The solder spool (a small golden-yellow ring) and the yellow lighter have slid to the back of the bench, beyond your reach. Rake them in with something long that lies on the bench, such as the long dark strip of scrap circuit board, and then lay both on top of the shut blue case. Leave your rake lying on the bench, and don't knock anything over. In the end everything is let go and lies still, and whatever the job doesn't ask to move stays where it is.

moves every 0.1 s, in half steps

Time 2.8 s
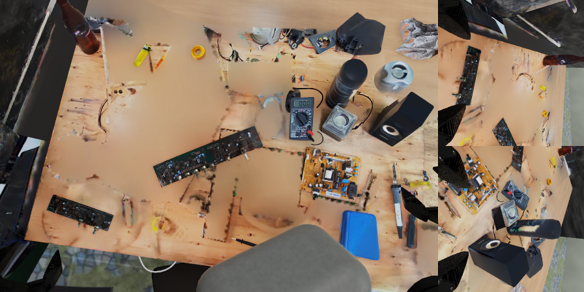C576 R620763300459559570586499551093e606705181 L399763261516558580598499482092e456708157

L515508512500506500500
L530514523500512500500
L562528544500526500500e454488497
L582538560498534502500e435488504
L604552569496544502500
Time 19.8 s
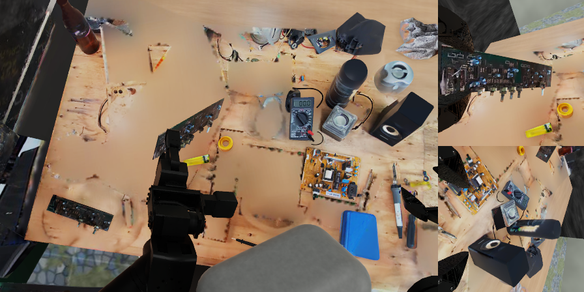C576 R620763300459559570586499551093e606705181 L471745315485564575480572434059e431716203

L460614478513438429490
L460618480513438429490
L460622480513436429490
L460620482513436429490e600510426
L458614482513438429490
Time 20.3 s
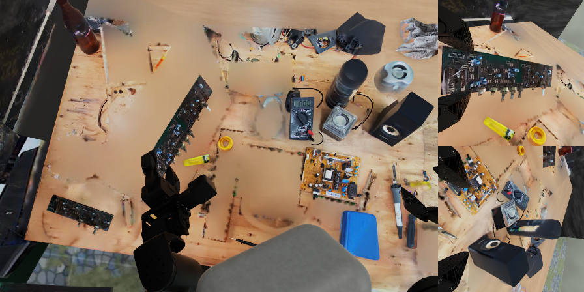C576 R620763300459559570586499551093e606705181 L465774312488563577562565456059e453721186

L453610483513436429490
L453602483513436429490
L461596484513440431490e557498496
L467580485510448441490e516500506
L473562489507458450490
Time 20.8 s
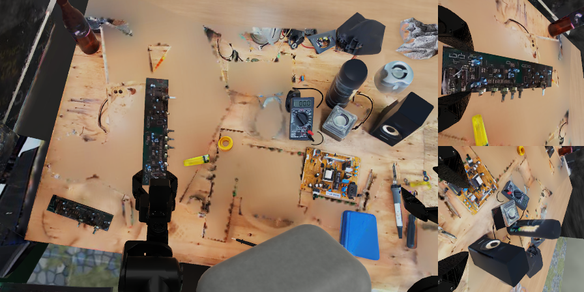C576 R620763300459559570586499551093e606705181 L458796310487562578598520501059e469721181

L484546498508470463490
L488542499504478476490e491504513
L494536497501490488490e477504512
L498530502
L500516502500500500519
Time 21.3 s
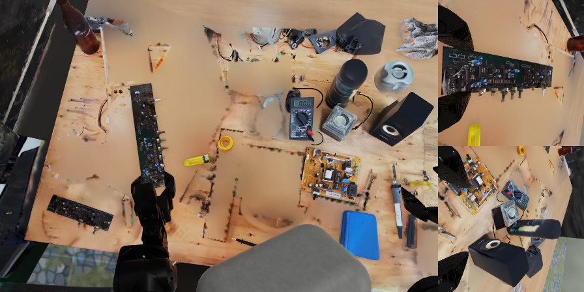C576 R620763300459559570586499551093e606705181 L456805309486561578598500517060e467722184

L502506500500500500519
L504500502500500500517e490500501
L504502500500500500508
hold
L502504498
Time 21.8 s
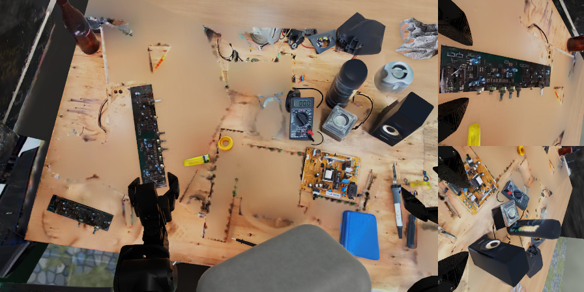C576 R620763300459559570586499551093e606705181 L456805309486561578598500518078e466722184

hold
hold
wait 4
R482502500500496498500 L501482492
R464504500498490498500 L502462482
R428508499496482496500e531476491 L494432457e462478436
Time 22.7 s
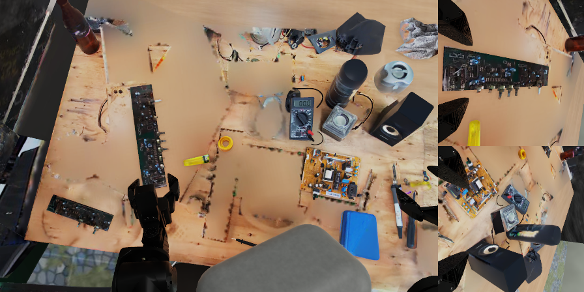C576 R615763301457560568584498555093e606704181 L456801307486561578598499518078e465720179

R404510498497476492500e541470490 L486414436e446466416
R376516494493466491500 L472410421500504502509
R364518494493464491500 L463414412500502500509
R357514500495464489500 L456428419500500502511
R355514502495464489500e538506544 L465440432500500502507e450442433
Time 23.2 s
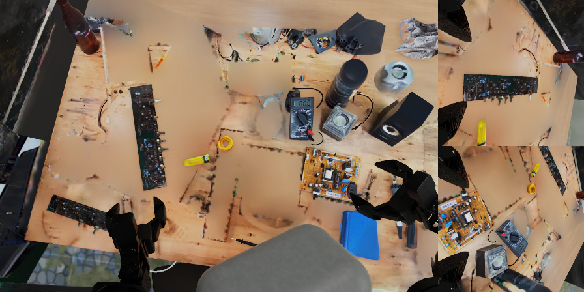C576 R584768300447568550565495576093e614702185 L449781288486561578598499518088e455709159

R355514508497462492500e538516564 L477458453500500500506e450454455
R356520510495462491500 L481470468
R358524516495464491494 L492484483
R357522520497464492494 L496494496
R361530524497464492491
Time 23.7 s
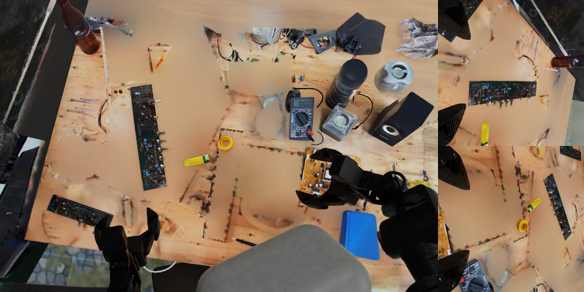C576 R550775303441575529538494592088e618709207 L446776282486561578598500518092e449703153

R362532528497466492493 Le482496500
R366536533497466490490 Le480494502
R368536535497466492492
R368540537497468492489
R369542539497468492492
